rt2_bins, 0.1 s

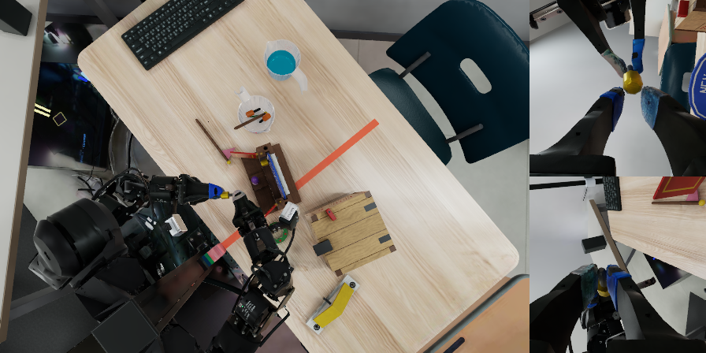R 217 69 236, 19 88 -43, -12 -41 -90, 6. L 192 96 230, 74 -65 16, 9 -13 -99, 15. Camera 251 21 1074, 4 5 -100, 78 -62 0

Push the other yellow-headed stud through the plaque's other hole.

0 128 128 128 128 128 128 255 128 128 128 128 128 128 255
